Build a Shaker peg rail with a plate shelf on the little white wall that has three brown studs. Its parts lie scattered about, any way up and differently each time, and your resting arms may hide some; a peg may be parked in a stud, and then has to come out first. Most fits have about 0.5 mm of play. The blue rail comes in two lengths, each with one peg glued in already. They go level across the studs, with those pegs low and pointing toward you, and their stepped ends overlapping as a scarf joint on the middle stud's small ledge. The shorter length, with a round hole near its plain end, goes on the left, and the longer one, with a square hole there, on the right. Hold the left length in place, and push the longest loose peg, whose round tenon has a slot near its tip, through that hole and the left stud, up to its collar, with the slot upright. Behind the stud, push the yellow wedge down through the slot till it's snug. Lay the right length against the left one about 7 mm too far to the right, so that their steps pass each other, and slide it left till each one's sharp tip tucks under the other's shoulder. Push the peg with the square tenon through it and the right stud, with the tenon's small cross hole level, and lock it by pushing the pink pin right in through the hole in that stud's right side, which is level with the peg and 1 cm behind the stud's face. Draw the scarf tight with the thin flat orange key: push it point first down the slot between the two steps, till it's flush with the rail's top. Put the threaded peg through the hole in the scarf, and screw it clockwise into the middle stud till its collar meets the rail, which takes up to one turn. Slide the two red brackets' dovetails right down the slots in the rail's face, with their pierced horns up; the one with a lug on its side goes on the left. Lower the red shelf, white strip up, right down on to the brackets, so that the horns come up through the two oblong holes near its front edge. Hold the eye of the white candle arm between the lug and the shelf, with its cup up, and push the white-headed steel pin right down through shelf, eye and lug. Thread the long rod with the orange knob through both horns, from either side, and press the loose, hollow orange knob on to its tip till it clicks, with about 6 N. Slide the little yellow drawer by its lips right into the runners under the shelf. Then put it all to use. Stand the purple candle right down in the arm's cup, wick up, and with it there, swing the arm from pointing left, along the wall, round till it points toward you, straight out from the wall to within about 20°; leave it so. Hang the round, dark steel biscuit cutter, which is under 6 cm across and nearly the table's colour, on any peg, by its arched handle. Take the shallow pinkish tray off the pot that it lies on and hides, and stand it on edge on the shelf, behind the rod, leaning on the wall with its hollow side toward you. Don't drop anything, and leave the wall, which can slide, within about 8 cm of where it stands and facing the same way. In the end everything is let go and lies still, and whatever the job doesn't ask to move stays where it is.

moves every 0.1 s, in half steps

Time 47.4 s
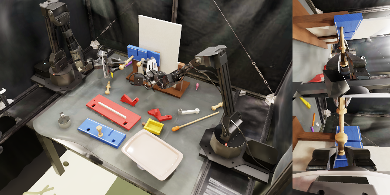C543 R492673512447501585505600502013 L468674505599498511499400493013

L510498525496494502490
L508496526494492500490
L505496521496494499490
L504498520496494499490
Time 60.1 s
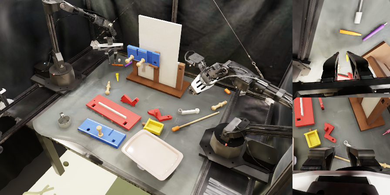C543 R546663437460580545429504430024 L445699548505597478599497510023

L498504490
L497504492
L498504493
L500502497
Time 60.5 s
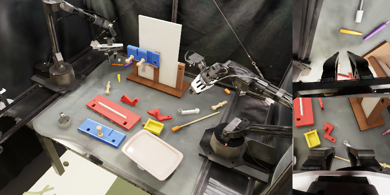C543 R546663437460580545429504430024 L445700548504597478600498509023

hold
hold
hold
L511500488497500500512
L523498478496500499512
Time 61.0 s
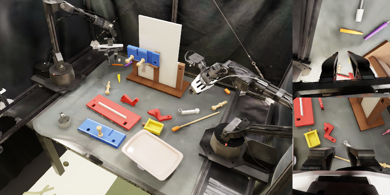C543 R546663437460580545429504430024 L445700546504597477600498509030

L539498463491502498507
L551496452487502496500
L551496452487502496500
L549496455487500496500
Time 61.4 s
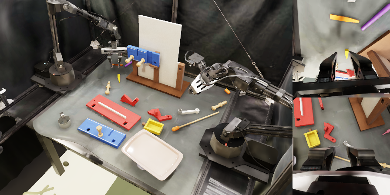C543 R546663437460580545429504430024 L452701538503595470600498506034

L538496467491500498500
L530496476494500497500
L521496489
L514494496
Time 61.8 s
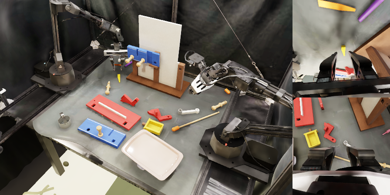C543 R546663437460580545429504430024 L455702534503594467600498505034

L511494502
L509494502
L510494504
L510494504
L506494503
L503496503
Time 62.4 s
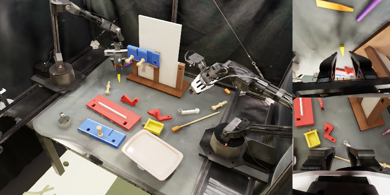C543 R546663437460580545429504430024 L456701534504594467600498506034

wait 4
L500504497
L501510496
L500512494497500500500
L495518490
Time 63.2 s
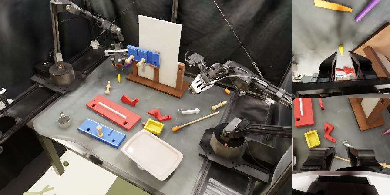C543 R546663437460580545429504430024 L457701534505594467600497507034

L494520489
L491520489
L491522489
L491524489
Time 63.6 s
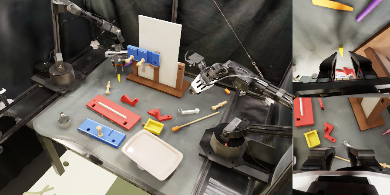C543 R546663437460580545429504430024 L457704533506594466600497508034

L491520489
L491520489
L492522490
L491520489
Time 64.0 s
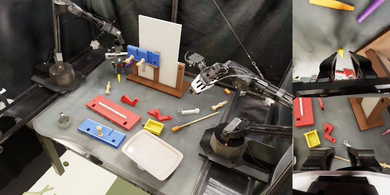C543 R546663437460580545429504430024 L457706533506594466600497508034

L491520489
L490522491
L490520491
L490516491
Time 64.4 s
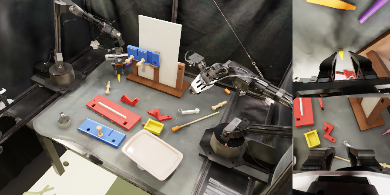C543 R546663437460580545429504430024 L457708532506594466600497508034

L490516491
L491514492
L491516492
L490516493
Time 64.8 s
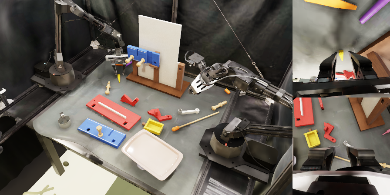C543 R546663437460580545429504430024 L457709532506594466600497508034

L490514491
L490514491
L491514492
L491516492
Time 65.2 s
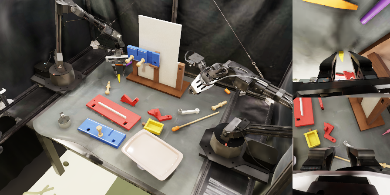C543 R546663437460580545429504430024 L457710532506594466600497508034

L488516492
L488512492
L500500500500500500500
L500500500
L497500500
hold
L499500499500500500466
